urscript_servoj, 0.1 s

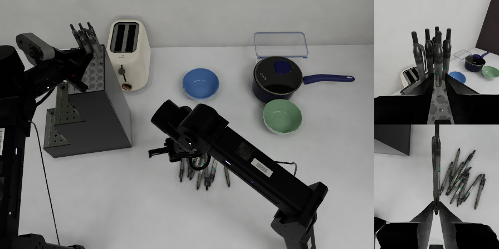R joints 52 115 125 -85 4 38, 273 27 180, 16 18 -97, 24 -96 -14, 9. L joints 9 88 92 -22 46 14, 453 241 364, 75 -62 -24, -63 -77 1, 18. Camera 0 0 902, 44 1 -90, 0 -100 -1
servoj([0.9072, 2.0004, 2.1783, -1.4766, 0.0622, 0.6703]) # right
rq_move(228) # right
servoj([0.1499, 1.5420, 1.6115, -0.3816, 0.8080, 0.2375]) # left
rq_move(203) # left

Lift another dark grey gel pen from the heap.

servoj([0.8968, 1.9031, 2.0761, -1.3855, 0.0524, 0.5689]) # right
rq_move(255) # right
servoj([0.1933, 1.4975, 1.6113, -0.4403, 0.8486, 0.2572]) # left
rq_move(179) # left
